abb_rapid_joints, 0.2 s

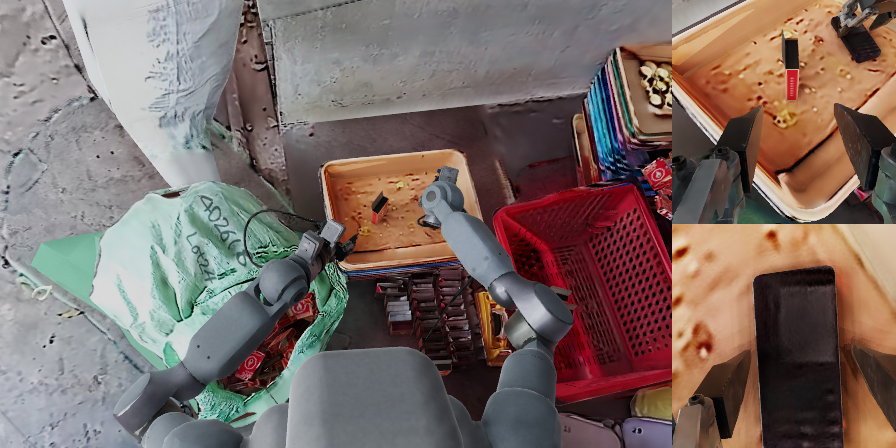R joints -15 65 -25 53 98 -34 51, 676 -287 158, 39 -16 -91, -38 -93 0, 67. L joints 39 -57 16 -105 -45 42 -11, 544 -18 322, 63 -51 -59, -62 -78 0, 45. Camera -1 24 1517, 43 -1 -90, -6 -100 -2
T_ROB_R: MoveAbsJ [-14.8,64.6,-24.8,53.1,98.1,-33.8,51.4], vmax, fine, tool0;
T_ROB_R: g_MoveTo 66.5;
T_ROB_L: MoveAbsJ [39.4,-57.4,15.8,-104.9,-45.3,42.1,-11.4], vmax, fine, tool0;
T_ROB_L: g_MoveTo 45.0;

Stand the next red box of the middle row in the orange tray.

T_ROB_R: MoveAbsJ [-15.7,62.2,-23.4,59.9,101.2,-34.4,56.9], vmax, fine, tool0;
T_ROB_R: g_MoveTo 67.7;
T_ROB_L: g_MoveTo 46.0;
